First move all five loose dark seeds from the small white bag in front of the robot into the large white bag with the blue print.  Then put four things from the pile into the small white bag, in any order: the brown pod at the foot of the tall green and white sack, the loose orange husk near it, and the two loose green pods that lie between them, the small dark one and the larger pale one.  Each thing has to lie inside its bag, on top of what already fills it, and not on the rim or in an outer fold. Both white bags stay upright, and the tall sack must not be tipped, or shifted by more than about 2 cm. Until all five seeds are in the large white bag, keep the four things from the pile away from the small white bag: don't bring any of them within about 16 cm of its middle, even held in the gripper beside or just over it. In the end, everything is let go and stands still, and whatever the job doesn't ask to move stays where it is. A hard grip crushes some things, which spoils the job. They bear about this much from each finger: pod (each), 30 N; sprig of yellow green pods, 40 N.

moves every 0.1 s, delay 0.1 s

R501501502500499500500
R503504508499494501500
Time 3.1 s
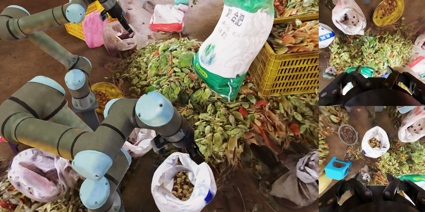C550 R537659333546587516463502593088 L462659525546587519463499593087

R507509518497488501500
R510514528496481502500
R512519539495475502500
R512526550494470503500
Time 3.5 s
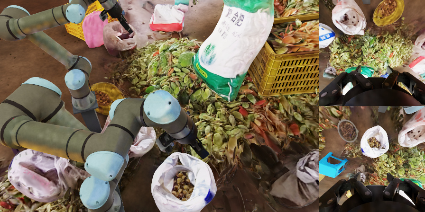C550 R539662340541589521448504585088 L462659525546587519463499593087

R510531562492465502500
R506536572491461502500
R499542582491456501500
R490548591491453501500
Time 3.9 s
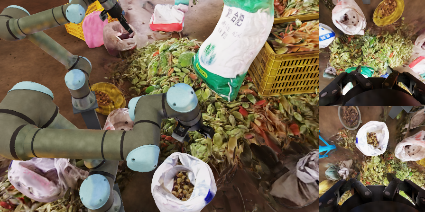C550 R542674363527592527416509553088 L462659525546587519463499593087

R478553598491451500500
R465559602491449501500
R452562604492448500500
R438566602492447500500
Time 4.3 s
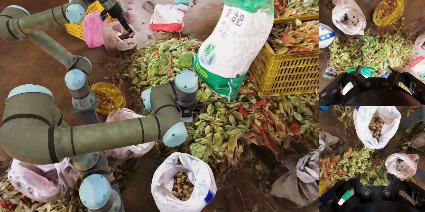C550 R534694398509596528401511493088 L462659525546587519463499593087

R424567596492447499500
R413569587492448499500
R406568576494450499500
R401567564494452499500
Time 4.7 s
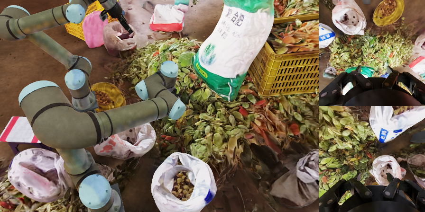C550 R506718432493598519427508432088 L462659525546587519463499593087

R399564551495455499500
R403560538495459499500
R410554527496463499500
R421547517496468499500
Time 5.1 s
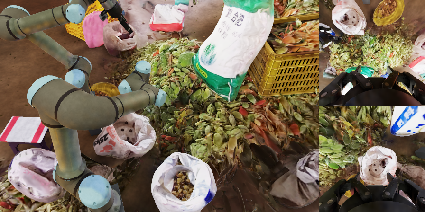C550 R470741450487599507474503403088 L462659525546587519463499593087

R435538510497475499500
R452528505498482500500
R470517503499489500500
R487508501500495500500
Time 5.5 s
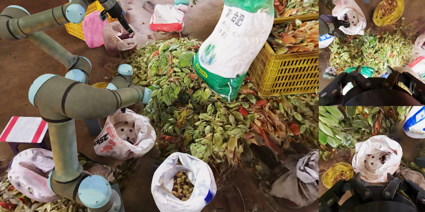C550 R448754454487599499505500400088 L462659525546587519463499593087

R497503500
R500501500
hold
hold
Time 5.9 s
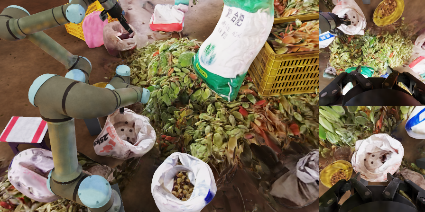C550 R446755454487599499507500400088 L462659525546587519463499593087

hold
R500511502
R497541507
R493579509
R487607506
R484614497
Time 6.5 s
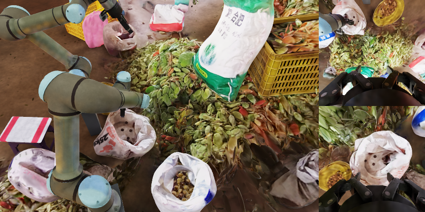C550 R445773457487599499507500400088 L462659525546587519463499593087

R483601490
R487569489
R493532493
R497509497
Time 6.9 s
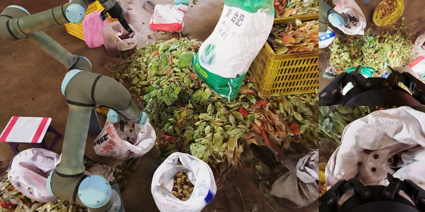C550 R440805455487599499507500400088 L462659525546587519463499593087

hold
hold
hold
R499500499500500500460
R500500500500500500460
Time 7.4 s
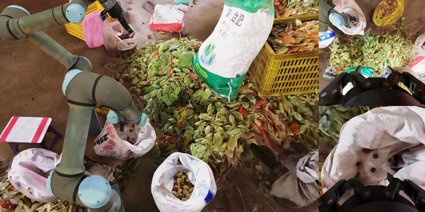C550 R439806454487599499507500400087 L462659525546587519463499593087

R500500500500500500460
R501499501500500500473
R500500500500500500489
hold
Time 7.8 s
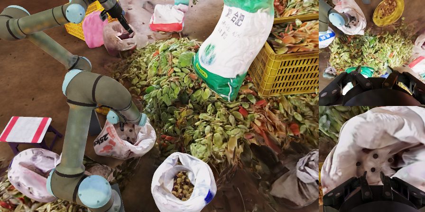C550 R439806454487599499507500400046 L462659525546587519463499593087

hold
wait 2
R499511500
R495531500
R494540500
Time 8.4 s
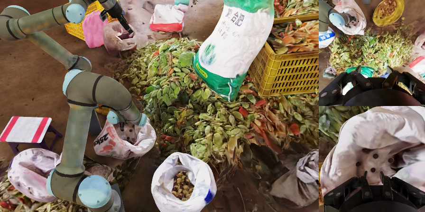C550 R439809454487599499507500400045 L462659525546587519463499593087

R495527499
R498508500
hold
hold
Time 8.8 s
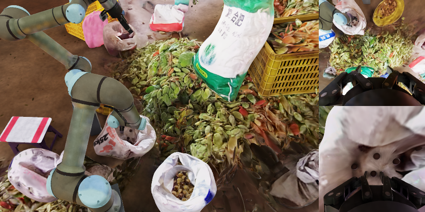C550 R438817454487599499507500400045 L462659525546587519463499593087

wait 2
R500500500500500500465
R500500500500500500465
R500500500500500500465
R500500500500500500481
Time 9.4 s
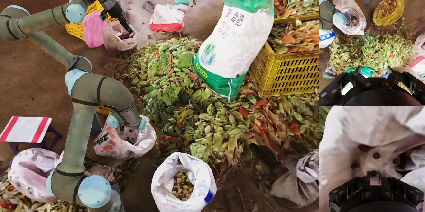C550 R438817454487599499507500400023 L462659525546587519463499593087

R500500500500500500491
R500500500500500500491
R500500500500500500491
hold
R502486500
R504472500
R513457491500501500490
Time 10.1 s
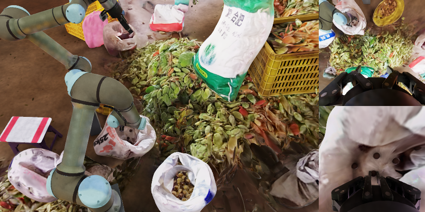C550 R438814454487599499507500400019 L462659525546587519463499593087

R521453482501502500490
R531455468502503499490
R534461461502503498490
R537465456502504498490
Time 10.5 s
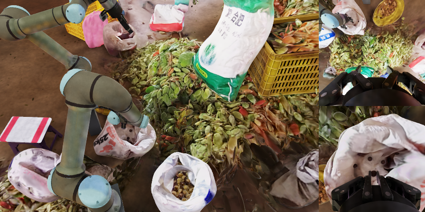C550 R445799446487599501505501400019 L462659525546587519463499593087

R537465456503504498490
R538465456503504498490
R537465456503503498490
R537465456502503498490
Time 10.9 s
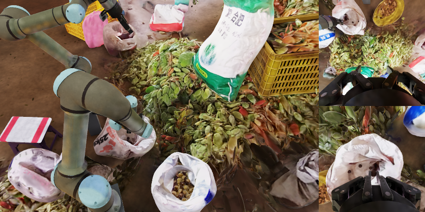C550 R458786430490599504500504400019 L462659525546587519463499593087

R537465455503504498490
R537465456503504498490
R537465456503504498490
R536465456502503499490
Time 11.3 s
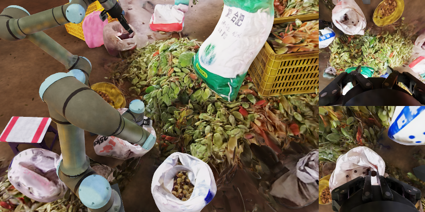C550 R472773414493599508496508400019 L462659525546587519463499593087

R536466455502504499490
R536466455502504498490
R536466456503504498490
R536465456503503498490
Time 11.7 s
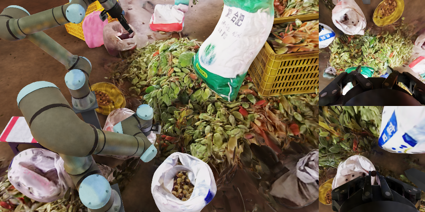C550 R485760398495599511491511401019 L462659525546587519463499593087

R536466456503503498490
R536466455502504498490
R536466455502504498490
R537465456502504499490
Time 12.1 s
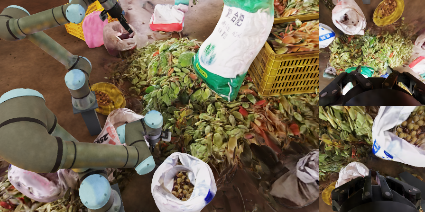C550 R498748382498599515487514402019 L462659525546587519463499593087

R537465456503503498490
R537465456503504498490
R536465456503504498490
R536465456502504499490
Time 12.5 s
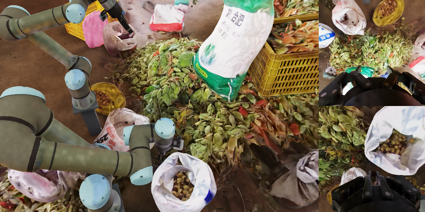C550 R511735366501598518483518403019 L462659525546587519463499593087

R536465456502503498490
R523478471
R510491488
hold
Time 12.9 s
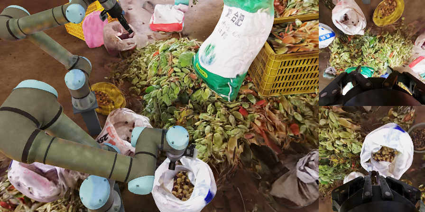C550 R522725353503598520480521404019 L462659525546587519463499593087

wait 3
R502504499
R509515497
R516530495
R522546493
